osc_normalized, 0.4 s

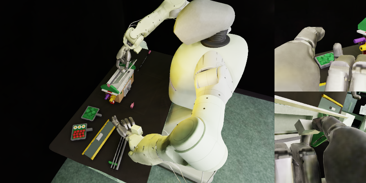R 478 31 231, -35 60 -72, -83 16 54, 12, tips -28 -87 195, -25 -103 195, -15 -76 100, 4 -80 92, 22 -87 79. L 395 364 191, 82 -37 44, 12 -64 -76, 30, tips -34 85 195, -33 122 194, -12 79 98, 5 80 91, 24 86 80. Camera 148 690 863, 22 -61 -76, -94 -34 0

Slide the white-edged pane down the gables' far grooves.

[0.022, -0.006, -0.022, 0.001, 0.005, 0.001, 1.00, 0.000, 0.000, 0.000, 0.000, 0.000, 0.000, 0.000, 0.000, 0.000, 0.000, 0.000, 0.000, 0.000, 0.000, 0.000, 0.000, 0.000, 0.000, 0.000, 0.000, 0.000, 0.34, 0.000, 0.000, 0.000, 0.000, 0.000, 0.000, 0.000, 0.000, 0.000, 0.000, 0.000, 0.000, 0.000, 0.000, 0.000]
